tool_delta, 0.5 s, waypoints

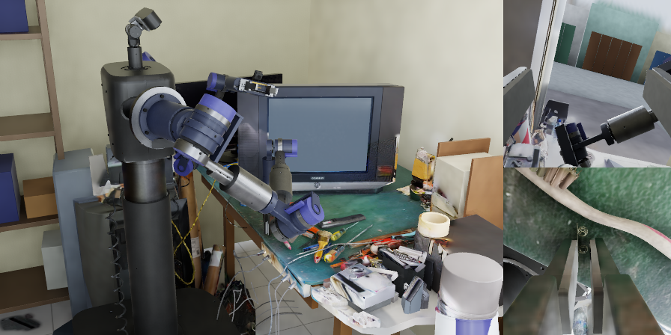R 60 859 1697, 0 100 0, 81 -1 -58, 7. L 44 351 1702, 37 -14 -92, -91 -26 -33, 64. Camera 876, 0 34 94, 100 0 0

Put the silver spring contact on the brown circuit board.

R498501476500500500497 L502502501500500500499
